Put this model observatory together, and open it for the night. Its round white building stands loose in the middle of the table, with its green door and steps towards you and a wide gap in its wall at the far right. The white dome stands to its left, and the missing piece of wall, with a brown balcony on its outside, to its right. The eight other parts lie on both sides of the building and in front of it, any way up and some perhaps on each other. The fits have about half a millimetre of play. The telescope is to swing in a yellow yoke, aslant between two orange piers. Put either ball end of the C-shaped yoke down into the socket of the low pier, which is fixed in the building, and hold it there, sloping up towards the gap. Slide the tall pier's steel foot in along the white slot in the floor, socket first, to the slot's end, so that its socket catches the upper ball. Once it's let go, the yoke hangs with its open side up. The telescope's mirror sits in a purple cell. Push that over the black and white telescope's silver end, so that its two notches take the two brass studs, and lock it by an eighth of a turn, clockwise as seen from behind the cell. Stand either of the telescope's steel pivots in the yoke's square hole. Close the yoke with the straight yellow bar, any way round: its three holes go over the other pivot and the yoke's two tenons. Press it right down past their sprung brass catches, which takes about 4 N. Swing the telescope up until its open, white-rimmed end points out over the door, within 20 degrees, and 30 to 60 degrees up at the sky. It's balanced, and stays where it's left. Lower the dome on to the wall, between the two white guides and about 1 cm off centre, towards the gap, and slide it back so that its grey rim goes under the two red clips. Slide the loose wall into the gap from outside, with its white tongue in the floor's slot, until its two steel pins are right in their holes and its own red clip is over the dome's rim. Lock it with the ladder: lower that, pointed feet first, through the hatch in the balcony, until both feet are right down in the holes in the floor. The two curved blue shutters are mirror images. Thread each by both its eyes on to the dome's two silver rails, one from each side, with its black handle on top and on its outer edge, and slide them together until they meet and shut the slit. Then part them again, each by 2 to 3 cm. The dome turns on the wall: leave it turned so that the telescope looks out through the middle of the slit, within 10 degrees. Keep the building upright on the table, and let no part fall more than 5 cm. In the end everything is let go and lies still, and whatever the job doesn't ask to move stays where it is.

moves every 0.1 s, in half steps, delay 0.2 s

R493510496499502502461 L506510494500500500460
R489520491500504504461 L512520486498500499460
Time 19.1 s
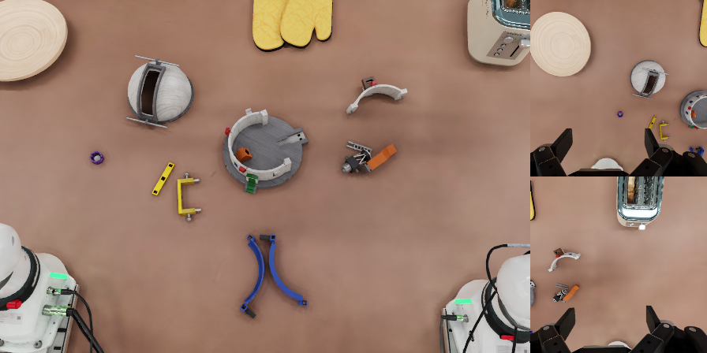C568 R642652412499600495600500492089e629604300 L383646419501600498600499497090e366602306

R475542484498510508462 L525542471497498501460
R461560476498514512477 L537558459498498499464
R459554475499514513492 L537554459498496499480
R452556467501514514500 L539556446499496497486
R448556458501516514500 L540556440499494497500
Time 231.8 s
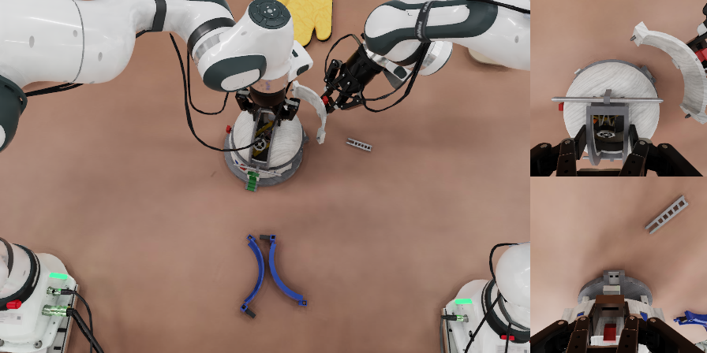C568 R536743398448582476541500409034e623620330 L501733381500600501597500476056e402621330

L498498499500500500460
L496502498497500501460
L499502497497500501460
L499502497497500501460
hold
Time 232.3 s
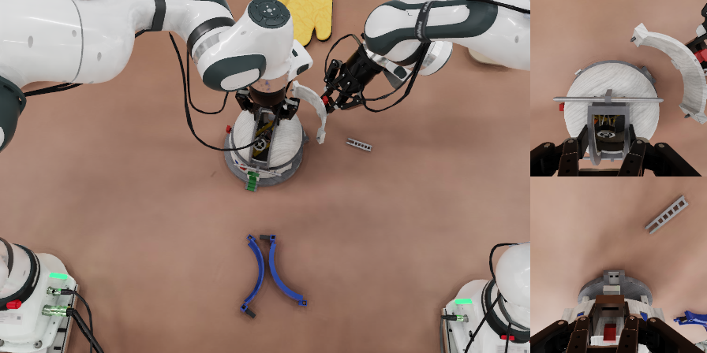C568 R536743398448582476541500409034e623620330 L501732381500600502597500476051e401620330

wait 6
L499504497
L497504496
L497506496
L495506497
L491506495
L489506494
L488506493
L484506491
L482506490
L481506489
L477506487
L475506486
L473506487
L471506486
L471506486
L471506486
L471506486
L471506486
L471506486
L471506486
L473506487
L473506487
L473506487
L484504491500500500514
L493502496500500500505
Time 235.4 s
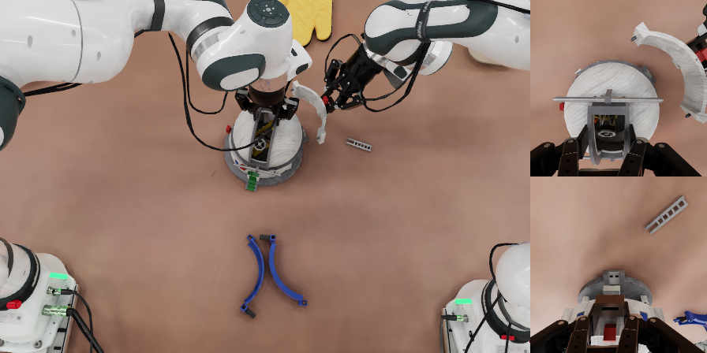C568 R536743398448582476541500409034e623620330 L500732381500600501597500476051e401620330

L498502499500500500505
hold
L503496504
L503498504
L503498504
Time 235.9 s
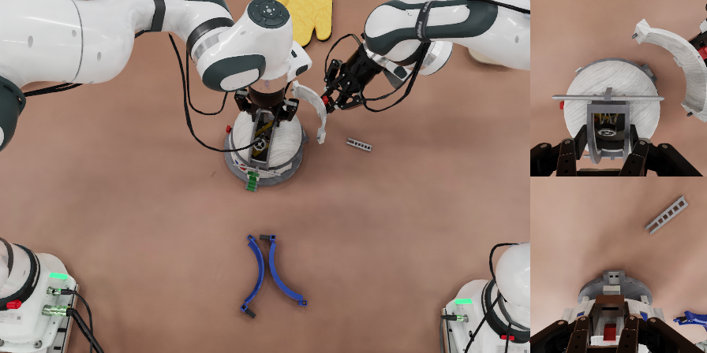C568 R536743398448582476541500409034e623620330 L500733381500600501597500476056e401620330

L503498504501500498460
L503498504501500498460
L502498505501500498460
L501496503501500498460
L501496503501500498460
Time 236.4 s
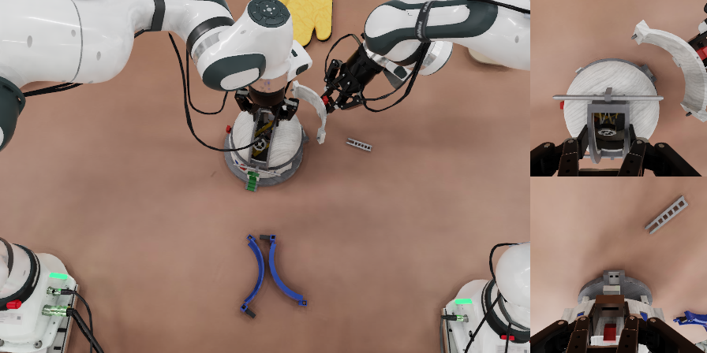C568 R536743398448582476541500409034e623620330 L500732381500600501597500476051e401620330

L501496503501500498460
L501496503
L501496503
L501496503
L501496503
L501496503
L501496503
L501496503
L501498503
L501500503
L499502502
L497502501
L496504500
L493504501
L489504499
L488504498
L486504497
L482504495
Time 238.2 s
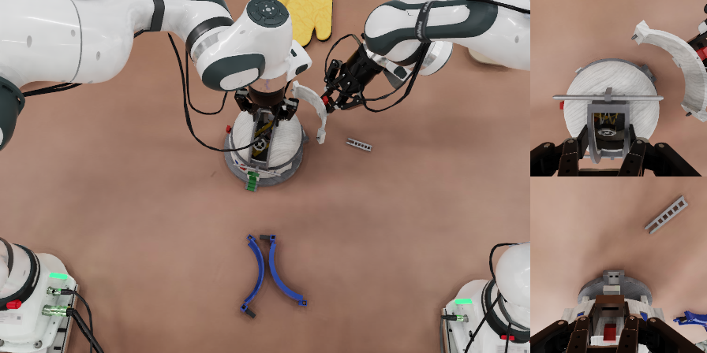C568 R536743398448582476541500409034e623620330 L500732381500600501597500476051e401620330

L481504494
L479504493
L477504492
L477504492
L477504492
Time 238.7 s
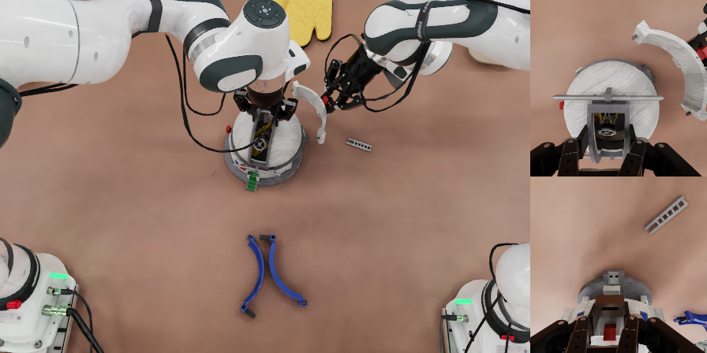C568 R536743398448582476541500409034e623620330 L500732381501600501597499476051e400619329

L477504492
L477504492
L479504493
L482504495
L484504496
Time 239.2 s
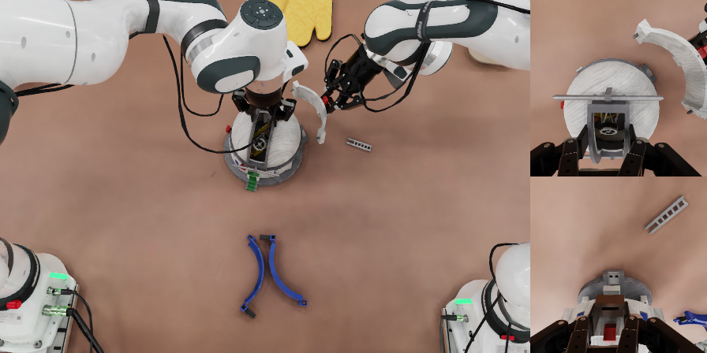C568 R536743398448582476541500409034e623620330 L499732380502600501597499476051e400619328

L489504496
L490504497
L492504498
L492504498
L490504497
L490504497
L489504496
L487504495
L487504495
L487504495
L487504495
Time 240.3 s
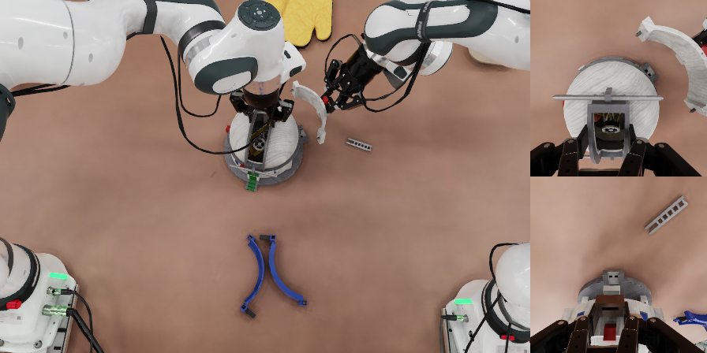C568 R536743398448582476541500409034e623620330 L498732380502600501597499476051e399618328

L489504496
L490504497
L490504497
L490504497
L490504497
L490504497
L490504497
R502510501 L490504497499498502514
R502520501 L490504497499498502514
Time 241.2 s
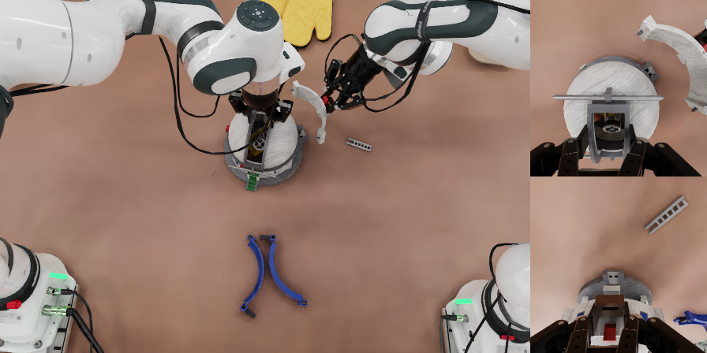C568 R536743398448582476541500409034e623620330 L497732380502600502597499476051e399618328

R504546505 L490500497499498502514
R504568509503500504490 L492494498499498502509
R499586511 L499470497
R491596511503498506490 L502458496
R486582513501498507490 L503456495
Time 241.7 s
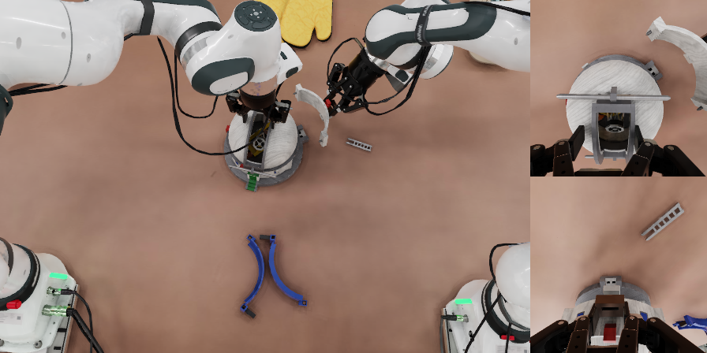C568 R538747397449583477541499409034e623621331 L496733380501600501597499477065e398618328

R482564513501498507490 L503444495
R479546513501498507490 L505438496
R477534517503498506490 L506438494
R478528520503498506490 L509440496
R478526520503498506490 L512448495
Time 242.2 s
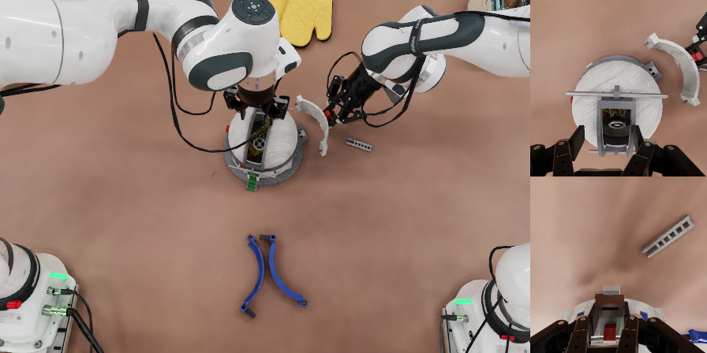C568 R539757396449583477540499408034e623625336 L495728380501600501597500477065e397616326

R479526518503498506490 L516454495
R479526518503498506490 L518458496
R480526516502498505490 L518460496
R480526516502498505490 L520458497
R481524517502498505490 L521460495
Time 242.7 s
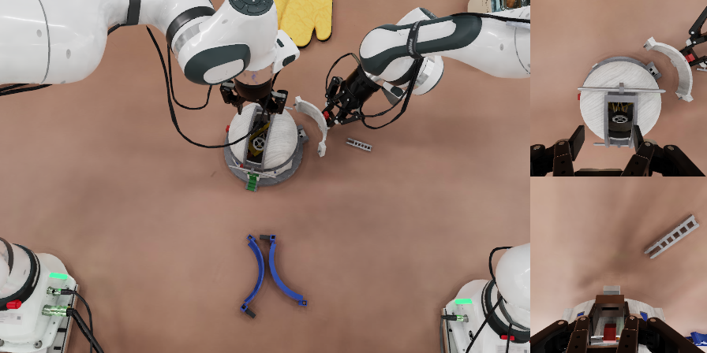C568 R538759397449583477540500408034e623626337 L493723380500600502597500477065e395614324

R480524519501498507490 L521466495
R480522519501498507490 L519470495
R480522519501498507490 L519474495
R480520519501498507490 L519476495
R480520519503498506490 L519476495
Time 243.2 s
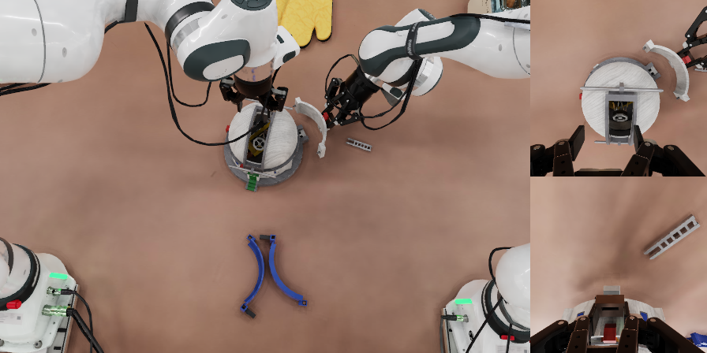C568 R538759396449583477540500408034e623626337 L493721380500600502597500477065e395614323

R481518517502498505490 L521476495
R485518510 L518478496
R491512504 L514486499
R497506501 L509496500
L504504502
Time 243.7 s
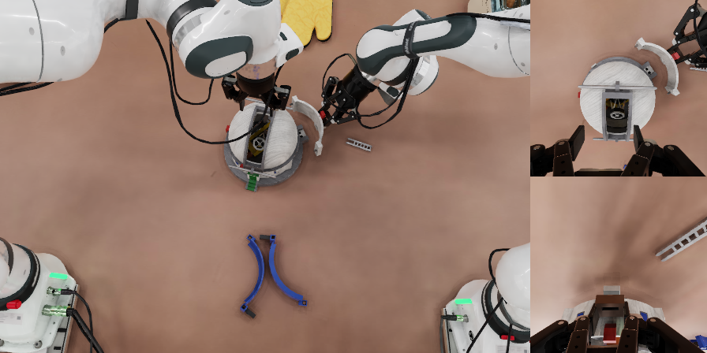C568 R536761399447582478541501409034e623629339 L495718379500600501597500477065e395614323

R504494497 L502508501
R504492497 L502508501
R505492496 L502508501
R505492496 L502508501
R505494496 L504506502
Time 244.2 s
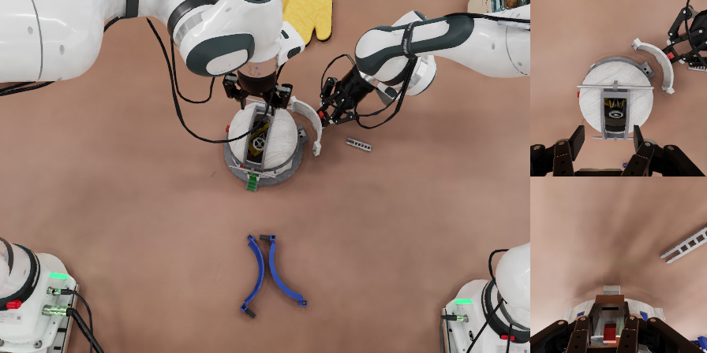C568 R535763399447581477541501409034e623631341 L496717379501600501597500477065e395614323

R505494496 L504502502
R505494496 L503500504
R503494495 L503498504
R504494493 L503498504
R504496493
